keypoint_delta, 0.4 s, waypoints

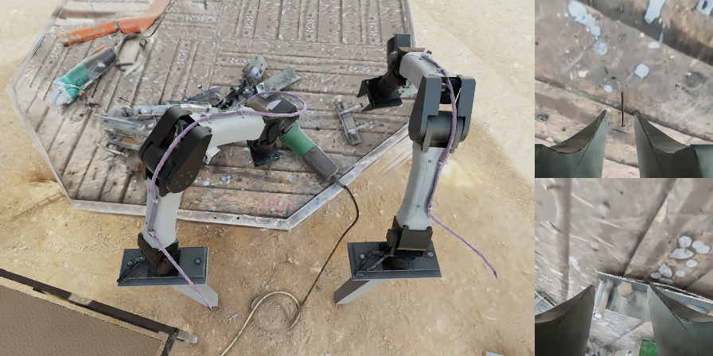R 299 811 697, -7 95 29, 20 30 -93, 50. L -26 837 487, -11 94 31, 95 1 31, 25. Camera 862, -1 89 46, 100 2 0

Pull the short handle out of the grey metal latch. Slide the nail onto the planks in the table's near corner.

R502506500495500501495501491 L500499501497500499506500501
